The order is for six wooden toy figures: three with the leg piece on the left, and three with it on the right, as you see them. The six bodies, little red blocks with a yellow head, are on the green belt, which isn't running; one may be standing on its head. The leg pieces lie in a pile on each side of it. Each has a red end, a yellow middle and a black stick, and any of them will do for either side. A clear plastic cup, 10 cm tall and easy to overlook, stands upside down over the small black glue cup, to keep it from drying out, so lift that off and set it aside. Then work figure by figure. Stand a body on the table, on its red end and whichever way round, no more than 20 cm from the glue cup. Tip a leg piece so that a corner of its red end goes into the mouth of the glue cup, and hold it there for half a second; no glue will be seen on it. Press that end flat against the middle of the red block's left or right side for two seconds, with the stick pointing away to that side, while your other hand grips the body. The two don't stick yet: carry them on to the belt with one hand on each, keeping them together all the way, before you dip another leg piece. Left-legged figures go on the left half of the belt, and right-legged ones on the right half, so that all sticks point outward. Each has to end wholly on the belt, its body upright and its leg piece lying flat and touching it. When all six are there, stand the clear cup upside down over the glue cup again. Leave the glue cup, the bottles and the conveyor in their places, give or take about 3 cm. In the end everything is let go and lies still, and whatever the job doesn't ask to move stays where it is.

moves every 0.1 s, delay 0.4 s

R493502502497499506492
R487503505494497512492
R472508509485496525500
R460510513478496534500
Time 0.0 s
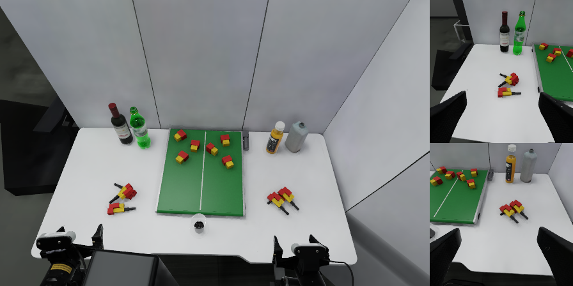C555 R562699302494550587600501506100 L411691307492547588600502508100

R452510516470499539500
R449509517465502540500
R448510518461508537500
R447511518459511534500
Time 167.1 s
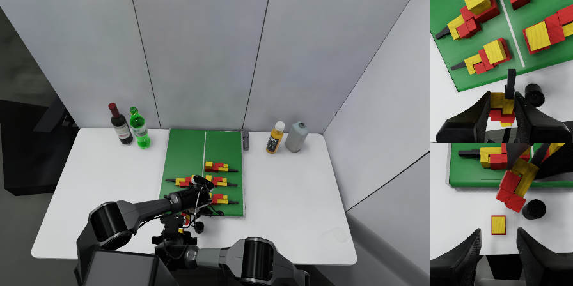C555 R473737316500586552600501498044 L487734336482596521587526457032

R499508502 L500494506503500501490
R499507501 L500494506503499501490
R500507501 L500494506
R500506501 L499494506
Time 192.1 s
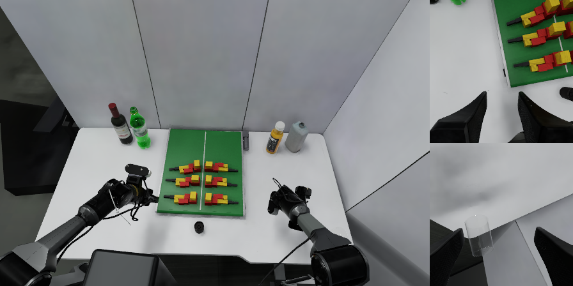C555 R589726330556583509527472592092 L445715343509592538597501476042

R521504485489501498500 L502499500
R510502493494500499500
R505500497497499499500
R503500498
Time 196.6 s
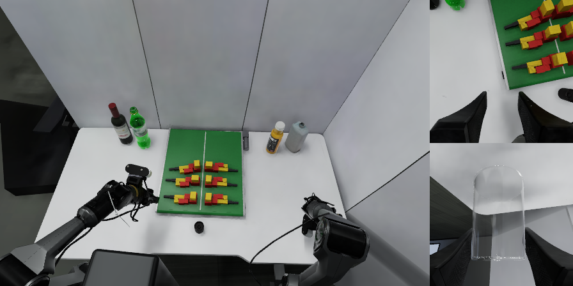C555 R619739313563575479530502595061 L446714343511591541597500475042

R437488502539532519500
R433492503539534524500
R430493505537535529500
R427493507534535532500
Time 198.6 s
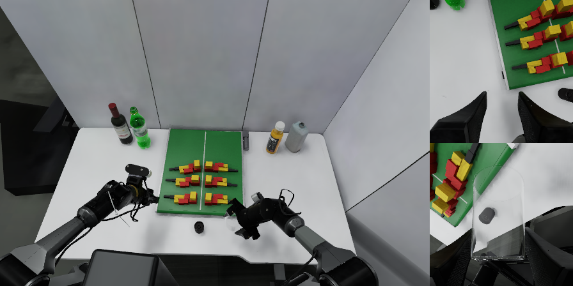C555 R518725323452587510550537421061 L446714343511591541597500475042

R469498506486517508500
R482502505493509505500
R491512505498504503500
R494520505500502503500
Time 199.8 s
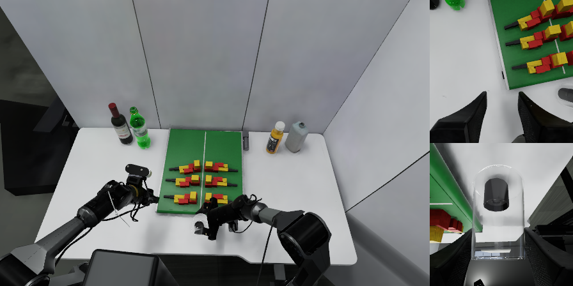C555 R492738326434575503496500400061 L446714343511591541597500475042

hold
hold
R500499501500500500532
R500500501500500500532
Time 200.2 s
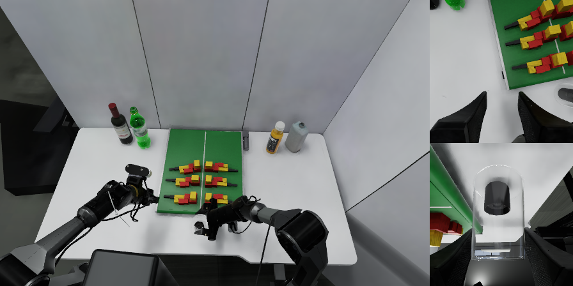C555 R491740327434575503496501400061 L446714343511591541597500475042

R499500501500500500520
R499499500
hold
hold
hold
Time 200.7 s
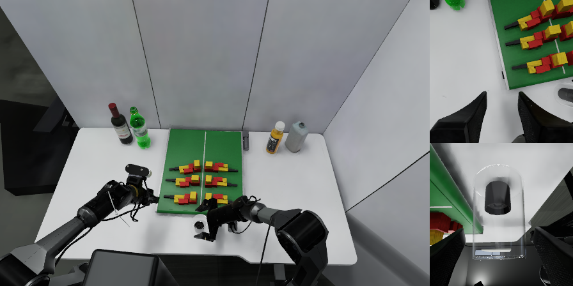C555 R491740327434575503496501400090 L446714343511591541597500475042

hold
hold
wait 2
R501496501
R501493501
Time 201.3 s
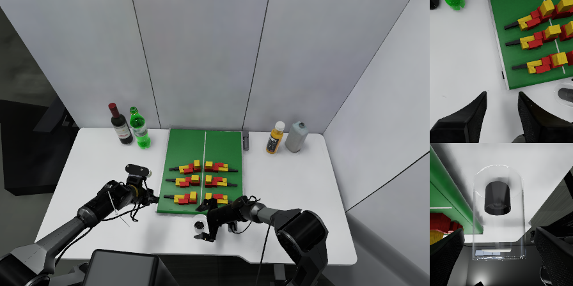C555 R491740327434575503495500400091 L446714343511591540597500475042

R506481500
R510470500
R518463501505496500500
R523462501510491498500
R531467504520481494500
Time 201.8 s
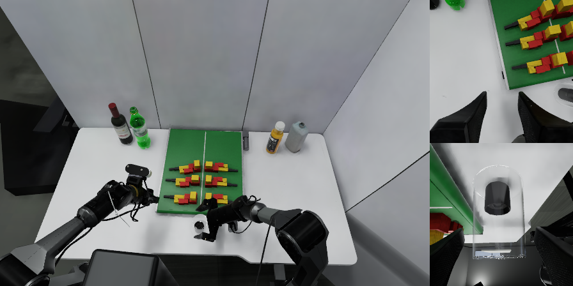C555 R492739327434575503496501400091 L446714343511591540597500475042

R536473507528474490500
R541479509534468485500
R542482510538464482500
R543485511537462479500
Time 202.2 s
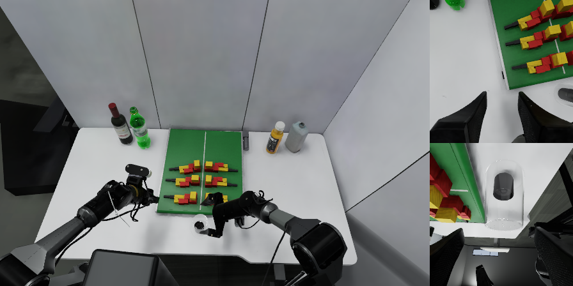C555 R497728328435576507500509400091 L446714343511591540597500475042

R543486511536461476500
R544488512534461473500
R545489512532461471500
R545491513529461468500
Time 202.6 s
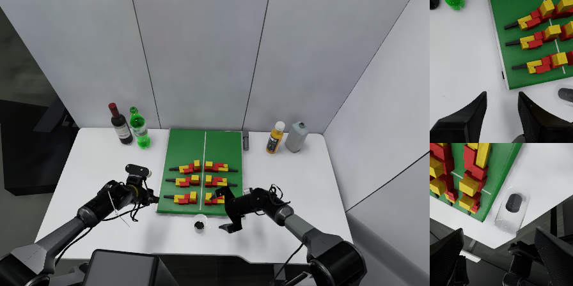C555 R510720332445582516536541416091 L446714343511591540597500475042

R546492513527461466500
R544493513523462465500
R543494513520463464500
R534495510514471471500
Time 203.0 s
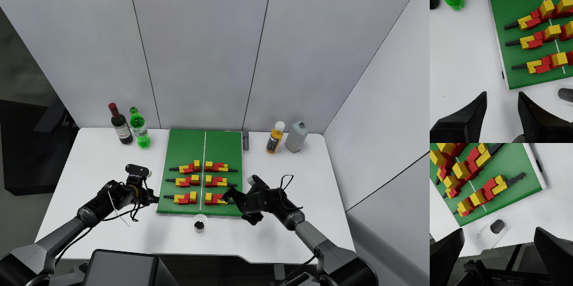C555 R523716335461588526578547458091 L446714343511591540597500475042

R526496508510478477500
R515498503505487487500
R508499501502493493500
R503499499500497497500
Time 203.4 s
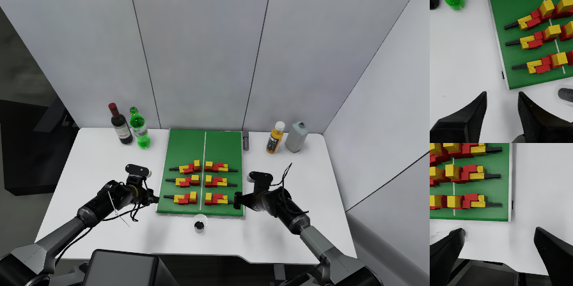C555 R536714338482591537598517504091 L446714343511591540597500475042

R502500498
R502499498
R502499499
hold
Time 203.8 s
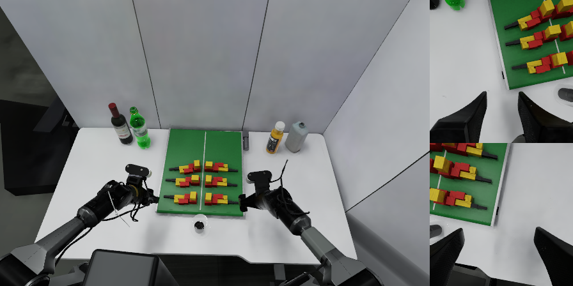C555 R540714339490591540598503518091 L446714343511591540597500475042

hold
hold
hold
hold
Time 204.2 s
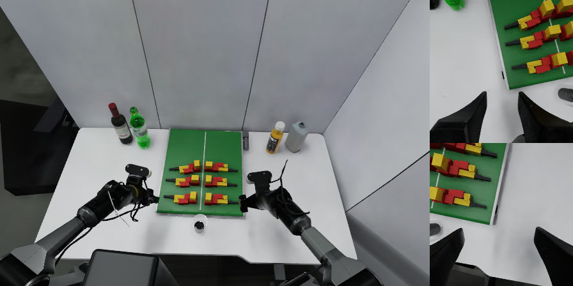C555 R540714339491591540598502519091 L446714343511591540597500475042

hold
hold
hold
hold
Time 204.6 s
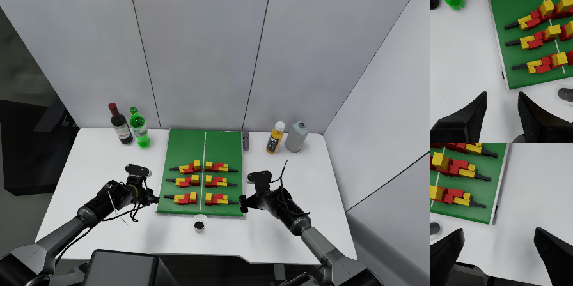C555 R540714339491591540598502519091 L446714343511591540597500475042

hold
hold
hold
hold
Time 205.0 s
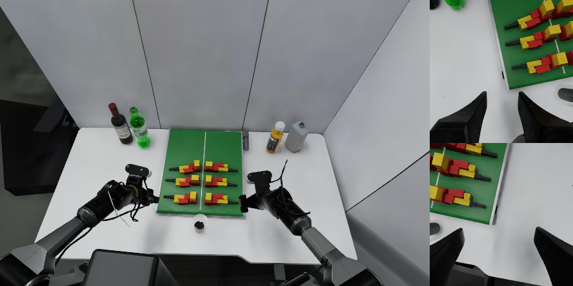C555 R540714339491591540598502519091 L446714343511591540597500475042

hold
hold
hold
hold
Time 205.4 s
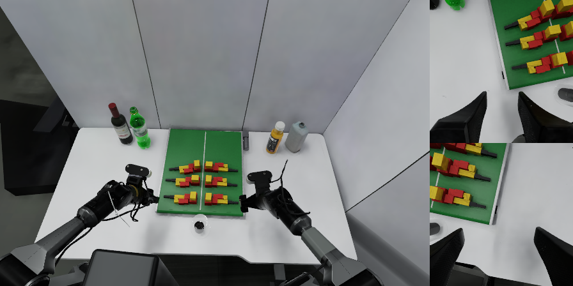C555 R541714339491591540598502519091 L446714343511591540597500475042

done
